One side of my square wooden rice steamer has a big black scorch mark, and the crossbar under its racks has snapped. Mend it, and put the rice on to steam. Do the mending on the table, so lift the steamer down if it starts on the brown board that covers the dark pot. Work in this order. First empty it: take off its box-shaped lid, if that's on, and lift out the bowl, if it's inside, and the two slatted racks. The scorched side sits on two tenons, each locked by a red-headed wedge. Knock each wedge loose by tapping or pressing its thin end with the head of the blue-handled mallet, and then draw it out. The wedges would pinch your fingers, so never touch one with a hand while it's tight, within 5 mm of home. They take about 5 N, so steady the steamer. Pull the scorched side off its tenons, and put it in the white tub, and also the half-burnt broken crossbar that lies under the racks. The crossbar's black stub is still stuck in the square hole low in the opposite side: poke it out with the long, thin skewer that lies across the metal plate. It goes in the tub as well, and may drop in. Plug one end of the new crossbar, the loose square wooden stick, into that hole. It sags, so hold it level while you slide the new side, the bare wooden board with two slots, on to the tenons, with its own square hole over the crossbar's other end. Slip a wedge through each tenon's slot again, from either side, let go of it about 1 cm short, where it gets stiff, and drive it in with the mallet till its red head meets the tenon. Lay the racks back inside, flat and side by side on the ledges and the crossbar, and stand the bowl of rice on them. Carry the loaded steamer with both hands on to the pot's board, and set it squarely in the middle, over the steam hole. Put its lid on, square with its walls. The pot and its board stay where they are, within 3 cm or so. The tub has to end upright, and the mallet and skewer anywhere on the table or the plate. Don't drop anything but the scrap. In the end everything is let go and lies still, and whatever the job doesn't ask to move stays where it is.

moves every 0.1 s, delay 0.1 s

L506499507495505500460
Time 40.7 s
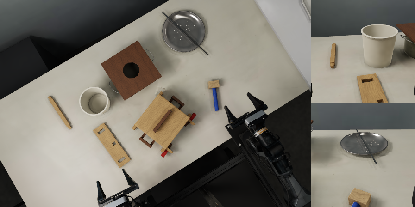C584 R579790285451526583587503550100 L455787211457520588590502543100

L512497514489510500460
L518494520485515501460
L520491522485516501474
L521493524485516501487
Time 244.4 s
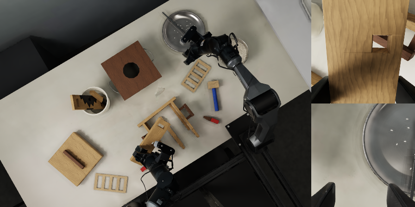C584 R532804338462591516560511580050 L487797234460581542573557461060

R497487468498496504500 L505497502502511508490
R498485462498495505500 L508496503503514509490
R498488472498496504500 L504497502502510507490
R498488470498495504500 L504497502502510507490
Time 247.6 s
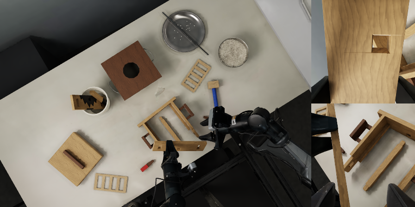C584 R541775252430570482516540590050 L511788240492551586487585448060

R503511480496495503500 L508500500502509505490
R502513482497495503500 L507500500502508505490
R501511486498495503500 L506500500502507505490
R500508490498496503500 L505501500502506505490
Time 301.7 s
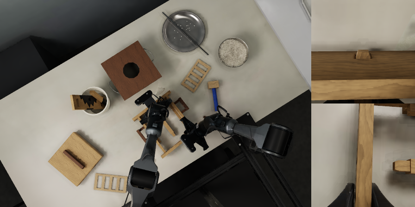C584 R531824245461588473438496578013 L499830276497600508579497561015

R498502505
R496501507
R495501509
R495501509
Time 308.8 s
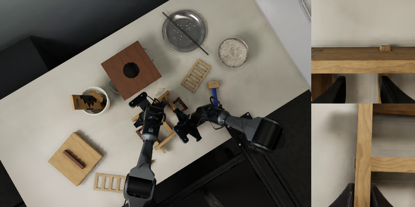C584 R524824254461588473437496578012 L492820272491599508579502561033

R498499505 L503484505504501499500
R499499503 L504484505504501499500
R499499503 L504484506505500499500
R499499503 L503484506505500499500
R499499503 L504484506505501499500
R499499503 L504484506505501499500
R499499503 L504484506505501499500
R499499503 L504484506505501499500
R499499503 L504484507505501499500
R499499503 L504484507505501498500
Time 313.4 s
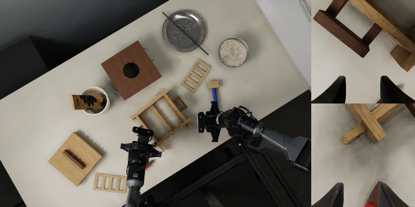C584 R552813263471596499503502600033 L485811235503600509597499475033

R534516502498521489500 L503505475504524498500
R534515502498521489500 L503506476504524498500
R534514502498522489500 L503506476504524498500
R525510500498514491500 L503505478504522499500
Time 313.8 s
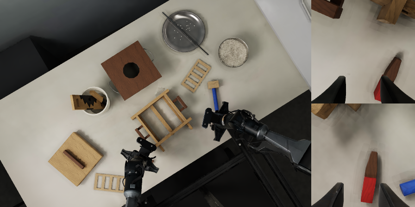C584 R561817264480598505528501596033 L484815224507600507586498450033

R517507498498507493500 L503504482504519499500
R511505496498501495500 L503503487504516499500
R509504496498499495500 L503499495504510498500
R509504496498499495500 L503498497504508498500
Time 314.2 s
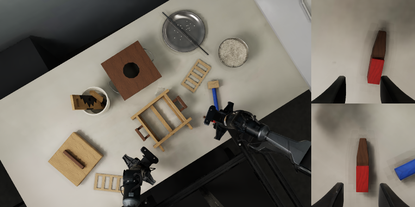C584 R564818265484598507538500592033 L484818216508600505573497432033

R508504496498499496500 L504498498504507498500
R508504496498499496500 L504499497504507498500
R508504496498498496500 L504499498504506498500
R508504495498498496500 L503498499504506498500
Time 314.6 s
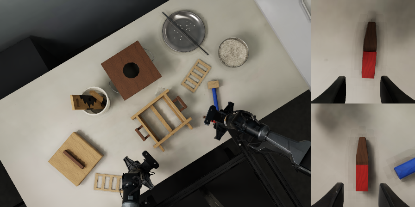C584 R565818265484599507538500592033 L483819213509599505567497426033

R508504495498498496500 L503498499504506498500
R507504495498499496500 L503498499504506499500
R508505495498498496500 L504497501504504499500
R507505495498498496500 L504496504503501498500
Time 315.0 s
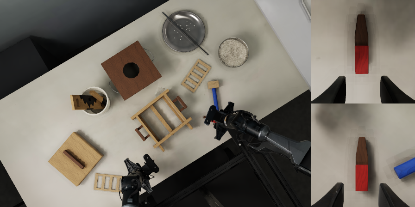C584 R565818265484599507538500592033 L483820210510599504562497422033

R507504495498498496500 L503496506503500498500
R507504496498498496500 L503496507503500498500
R507504496498498496500 L504496507503500498500
R507504496498498496500 L504496506503500499500
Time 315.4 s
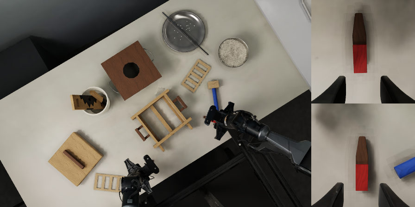C584 R565818265484599507539500592033 L483820210510599504561497421033

R507504496498498496500 L504496506503500499500
R507504496498498496500 L503496506503499498500
R507504496498498496500 L503496507503499498500
R507504496498498496500 L503496507503500499500
R507504496498498496500 L504496506503500499500
R506504496498499496500 L504496506503499499500
R505503497499499497500 L503495506503499499500
R503503498 L503496506503500499500
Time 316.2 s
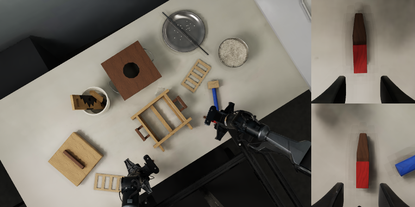C584 R566818265486599506538500593033 L483820210510599504562497421033

R502502498 L503496506503500499500
R502502498 L503496506503500499500
R501502498 L503496506503500499500
R501501498 L503495506503500499500
R501501499 L503496506503500499500
R501501499 L503496506503500499500
R501501498 L503496506503500499500
R501501498 L503496506503500499500
L503496505503500499500
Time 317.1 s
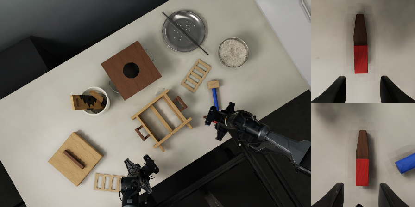C584 R566819264487599506538500593033 L483820210510599505562498421033

L503496505
L503497504
L503497504
L503497504
L503497504
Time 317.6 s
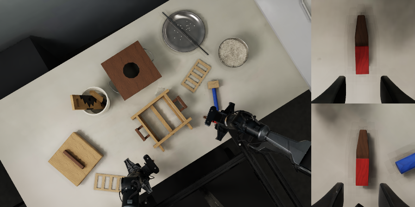C584 R566819264487599506537500593033 L483820210510599506562498421033

L503497504
L503497504
L502497503
L501498503
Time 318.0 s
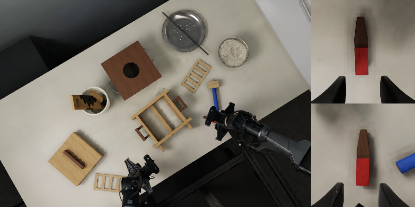C584 R566819264487599506537500593033 L484820210510599506562499421033

L501498503
L500498502
L500499502
L500499502
L500499502
L500499502
L500499502
L500499502
L500499502
R500515500 L501513501
R500529500500499500500 L502527501500498500500
R498534501 L502535498
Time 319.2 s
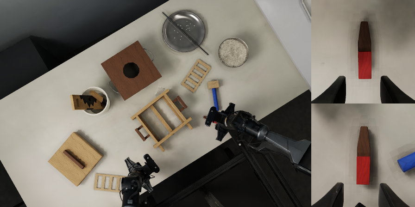C584 R568822264489599505537500593033 L484821212511599509563500422033

R495527502501498503500 L502532495
R493518503502499504500 L501525495
R493511503502499503500 L500518495
R494507503 L500514494
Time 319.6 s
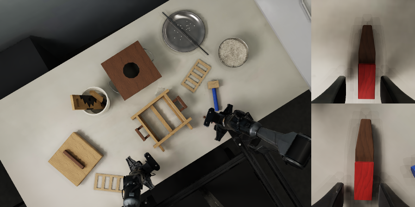C584 R568831263490599504536500593033 L485829213511599510564501423033

R495504502 L500510494
R496502502 L500508493
R496501501500500502475 L500506492497500500476
R496501501500500502475 L500505492497500500476
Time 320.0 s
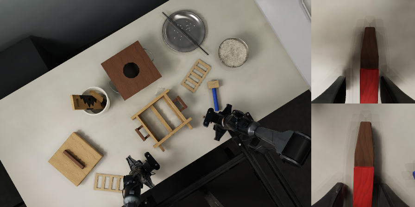C584 R568832264489599505536499593028 L485831213511599510564501423027

R497501501500500502488 L500505492497500500487
R498499500500500502494 L500505492497500500494
R498498501500500502494 L500505492497500500494
R499499501500501501494 L500505492497501500494
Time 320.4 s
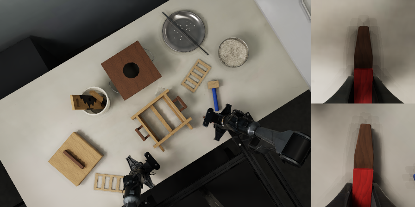C584 R567832264489599505535500594016 L485831213511599510564501423015

R499495502 L499501492497501500490
R500491502 L498497493
R499481502 L498487493497500500490
R498473503 L498477495
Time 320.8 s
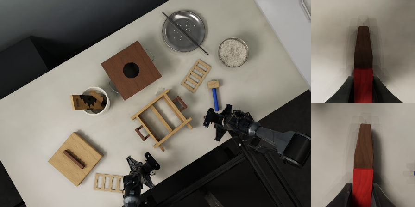C584 R568831263489599504535500594016 L485831213512599510564500423015

R496478505 L498480498
R497486505 L497489498
R496493505 L497496498
R495494505502501503490 L497498498
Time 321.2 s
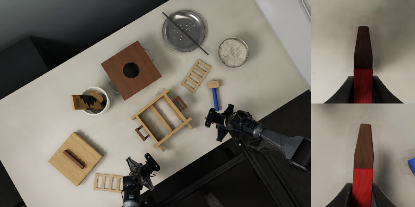C584 R569826263490599503535501594016 L485826212512599508564499423015

R494494505502501503490 L497498499
R494495505502501503490 L497498499
R495495505502501503490 L497498499
R495495505502501503490 L497498499
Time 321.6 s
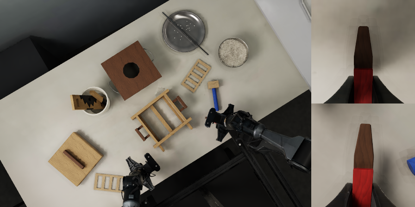C584 R569826263490599503535501594016 L485826212512599509564499423015

R495495505 L498498500
R495496505
R495496505
R495496505
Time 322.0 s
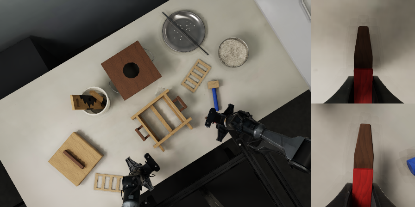C584 R568826263490599503535501594016 L485826212511599508563499423015

R495496505
R495496505
R495496504
R496496503
R497497503
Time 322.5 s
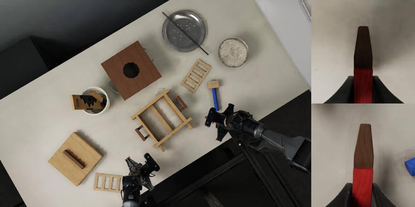C584 R568826263489599504536500593016 L485825212511599508563499423015

R497498502
R498499502
R498499502
R498499502
R498499501
R498499501
R498499501
R498499501
R498499501
R498499501
R498499501
R495498503501492500490 L507500513
R492498505501484499490 L514500526
R494499504500484499490 L513501524500501500490
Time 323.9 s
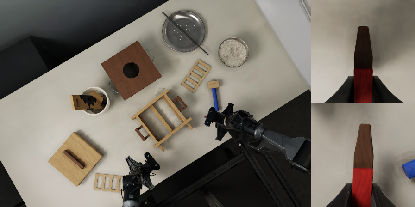C584 R567825264487599505533500594015 L485825214511599508564499423015

R496501504499482498490 L512503520
R496502503499480497490 L510503519
R494502503499477497490 L505503520
R494502503498476497490 L500502518
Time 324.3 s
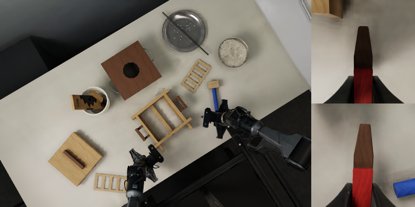C584 R564824267487599505512497599015 L489825221511599507564498423015

R495502504498475497490 L499503511
R495502503498475497490 L499503506
R495502503498475498490 L500503503
R495503503497475498490 L500503502
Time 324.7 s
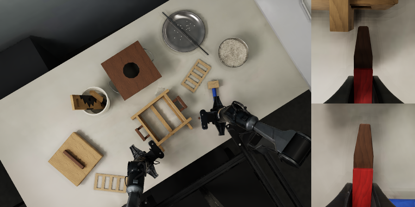C584 R561824270487599502484496599015 L489825224511599507564499423015

R496503504497475498490 L500503502
R496503503497475498490 L500503501
R495503503497475498490 L500503501
R495503503497475498490 L500503501
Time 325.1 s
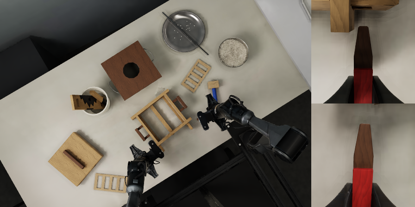C584 R559824273488599498456496590016 L489825224511599507564499423015

R491503499497482499490 L500503501
R489503495497490499490 L500503501
R489503492497495499490 L500502501
R490502491496497499490
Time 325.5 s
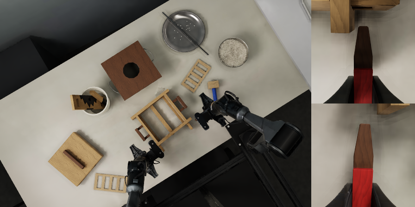C584 R555825274489599496440496580016 L489825225511599507563499422015

R494502492496499498490
R495502493497500498490
R495503493497500498490
R494502494497500498490
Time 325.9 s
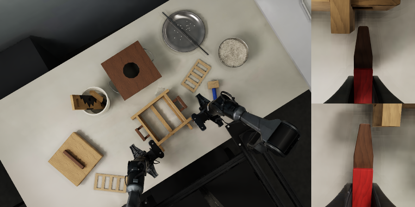C584 R552825274488599495439497579016 L489825225511599508563499422015

R494502495497500498490
R497502495497500498490
R500503495497500498490
R501502496
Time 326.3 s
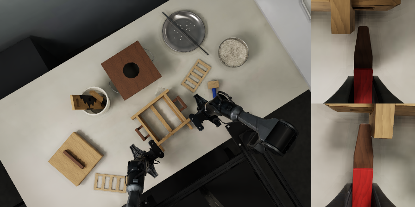C584 R550825274489599495439497579016 L489826225511599508563499422015

R501502496
R501502495
R500502495
R501502495
R501502496
R501502496
R501502496
R501502495
R501502495
R501502495
R500504494
R500505493
R500504494
R500503495
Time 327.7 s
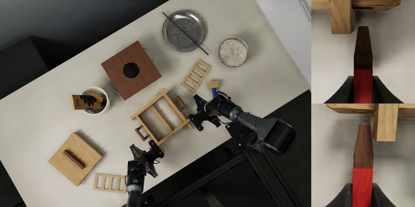C584 R550825273490599494438498579016 L489826225511599508563499422015

R501503496
R501503496
R501503496
R501503496
R501503496
R501503496
R502502497
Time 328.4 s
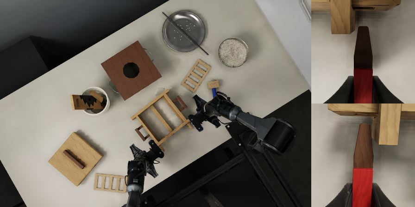C584 R550826272490599493438499579016 L489826225511599508563499422015

R502501498
R502501499
R502501499
R502501499
R502501499
R502501499
R501501499
R501501499
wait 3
R500498500
R498496500
R496497499
R494497498
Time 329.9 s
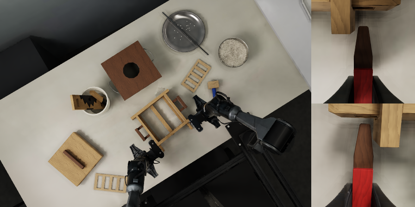C584 R550826272490599493439500579016 L489826225511599508563499422015

R493498498
R493498498
R493499499
R493499499
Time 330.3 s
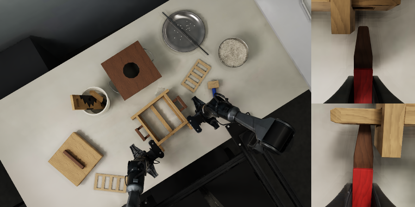C584 R549826270491599492439501579016 L489826225511599508563499422015

R491498498
R489497498
R489497497
R489497497
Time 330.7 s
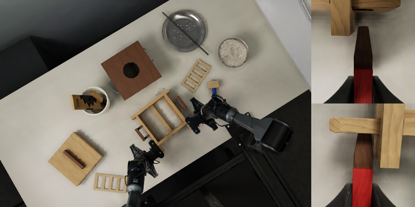C584 R547826269491599492439501579016 L489826225511599508563499422015

R489497497
R489496497
R491496499
R494497501
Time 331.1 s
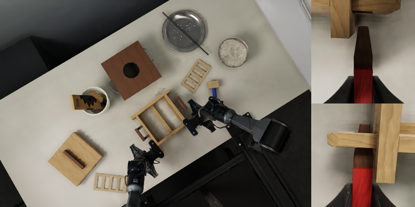C584 R545826267491599492439501579016 L489826225511599508563499422015

R495496502
R495496503
R495496503
R495496503
R496496503
R496496503
R496497503
R496497503
R496497503
R496497503
R496497503
R496497502
R497498502
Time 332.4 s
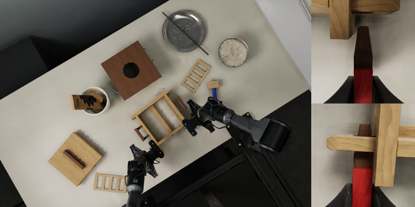C584 R544826267491599492439501579016 L489826225511599508563499422015

R498498501
R498498501
R498498501
R498498501
R498499501
R498499500
R498499500
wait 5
R500499501500500501519
R500499501500500501519
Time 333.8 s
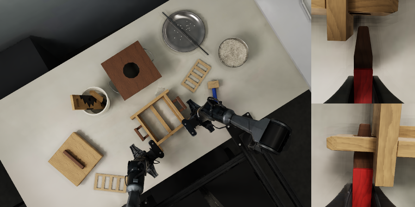C584 R544826267491599492439500579018 L489826225511599508563499422015

R500499500500500500513
R502500499
R503501498
R503502498
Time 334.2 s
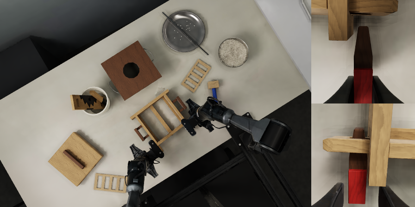C584 R543825268490599493439499579033 L489826225511599508563499422015

R503502498
R508488502 L500500502
R513474506499502499500 L501500503
R515470506 L501499504501501500490
R517478508499510499500 L501497506
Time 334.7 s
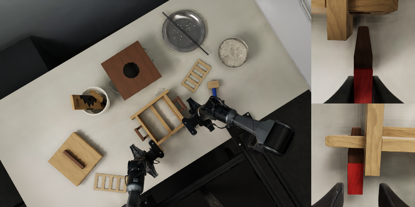C584 R543820269488599493439498579033 L489826224511599507563498422015

R517487509499517499500 L501496508501502500490
R515495510499522500500 L503497510
R515500509499524499500 L505497509
R515504508498525499500 L505498507
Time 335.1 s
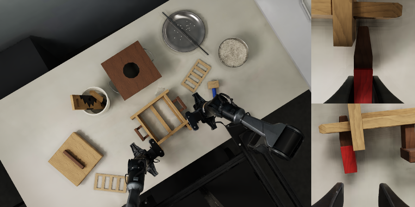C584 R545814272485599496454497589033 L489826226511599507562499422015

R515505508498525500500 L506499506
R514505509499525501500 L506499506
R513505509500525501500 L506499506
R513505509499525501500 L509498508
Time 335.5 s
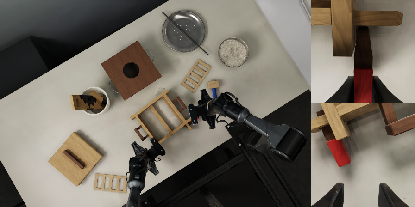C584 R548814275483599499480498598033 L490826227511599506562498421015

R513506510499525501500 L511497510
R513506510499525501500 L513496513
R513505510500525501500 L514496514
R514505510500525501500 L510496511
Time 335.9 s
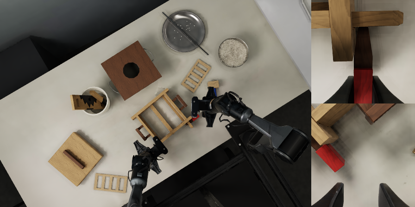C584 R550814278481598503508498600033 L493827228511599505562498421015

R514505510499525501500 L506496509
R515506510499524502500 L504496507
R515506510499524502500 L503495507
R514506511499524502500 L503495507
